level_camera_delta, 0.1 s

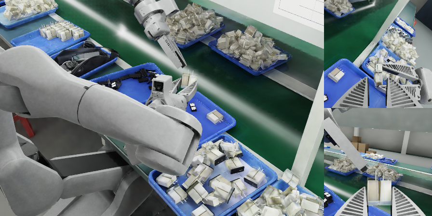R 76 698 972, 45 15 88, 89 -12 -43, 46. L 54 656 1028, 51 58 -63, -40 -49 -78, 33. Camera 910, -1 64 77, 100 1 0

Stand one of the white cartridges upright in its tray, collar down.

R500500500500500500494 L506505491500501500502
